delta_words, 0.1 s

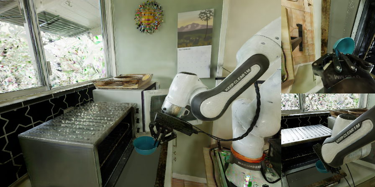R 60 365 539, -35 93 8, -91 -36 18, 11. Camera 476, -1 22 97, 100 4 0

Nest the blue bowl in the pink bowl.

R right 2 down 3 away 2 tipleft 1 close 11
